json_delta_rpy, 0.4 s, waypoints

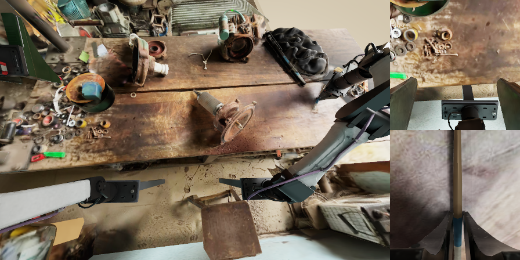R 417 -661 16, 26 -22 -94, -60 -80 2, 11. L 275 358 310, 50 0 -86, 0 -100 -1, 87. Camera 54 -10 548, 34 -2 -94, -2 -100 2

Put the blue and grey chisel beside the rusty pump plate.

{"right": {"position": {"x": -5.8, "y": 14.8, "z": 31.0}, "rotation": {"roll": 0.1, "pitch": -0.4, "yaw": 7.4}, "grip": 0.00}}
